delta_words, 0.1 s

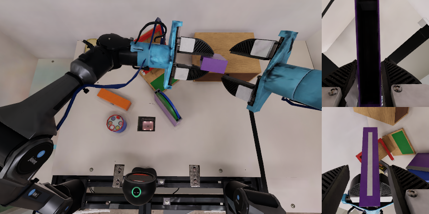R 178 330 205, -46 60 65, -12 69 -72, 55. L 117 339 223, 98 17 0, 12 -70 71, 30. Camera 585, -1 96 28, 100 1 0

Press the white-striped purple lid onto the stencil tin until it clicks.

R left 11 down 17 away 18 tipaway 0 open 1 L close 12
